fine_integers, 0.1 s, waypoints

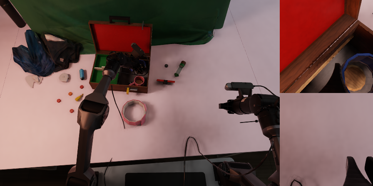R 243 -325 169, 30 -3 -95, -11 -99 0, 20. L 554 32 62, 37 -50 -79, -82 -57 -2, 54. Camera -2 56 903, 42 -1 -91, -7 -100 -2
24283,-32538,16860,30816,-1702,4824,1975,55427,3211,6227,24128,-12645,8464,5365

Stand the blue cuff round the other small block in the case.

24321,-32510,16807,30811,-1683,4862,1980,55314,3226,5269,24108,-12581,8450,4706
